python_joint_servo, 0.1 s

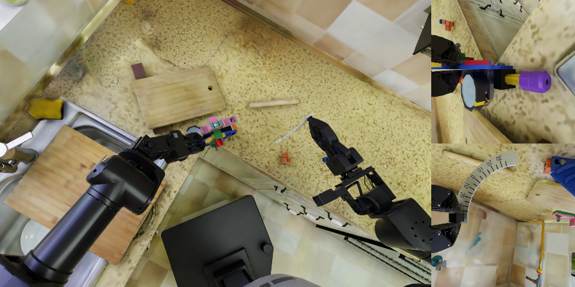R joints 70 -60 -26 -147 46 32 -2, 402 -343 215, 97 8 -24, 23 16 96, 14. L joints -73 37 -90 -88 -133 -25 37, 480 -28 84, 2 -70 -71, 100 2 0, 6. Camera 363 79 799, 13 -20 -97, -36 -92 14
right.servo_j([1.219, -1.044, -0.462, -2.564, 0.802, 0.566, -0.028])
right.gripper.move(0.014)
left.servo_j([-1.281, 0.647, -1.569, -1.537, -2.315, -0.428, 0.644])
left.gripper.move(0.006)

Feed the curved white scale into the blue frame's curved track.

right.servo_j([1.161, -1.130, -0.315, -2.593, 0.904, 0.720, -0.007])
right.gripper.move(0.000)
left.servo_j([-1.280, 0.642, -1.571, -1.537, -2.316, -0.432, 0.639])
left.gripper.move(0.000)
